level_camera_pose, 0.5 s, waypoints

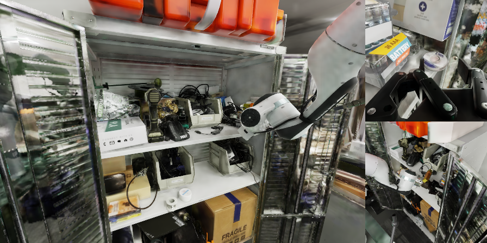R 439 205 784, 57 31 76, 81 -4 -59, 54. Camera 545, 0 21 98, 100 0 0
R610551446557531576581496441054

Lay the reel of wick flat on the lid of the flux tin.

R611554450556531577581497441055
